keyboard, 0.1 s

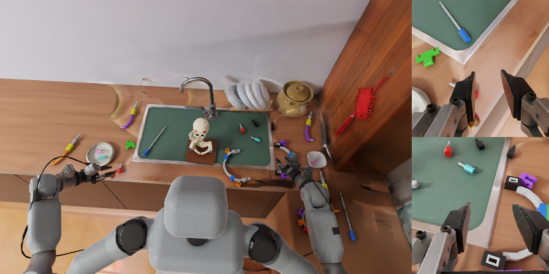R 391 1102 589, -15 56 82, 99 1 17, 48. L -461 1087 516, 55 65 52, 58 15 -80, 27. Camera 1227, 0 84 55, 100 0 0

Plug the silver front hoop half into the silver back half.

R> d16 f8 s1 e3 l1 x1 L> d17 f1 w2 e3 j2 x1
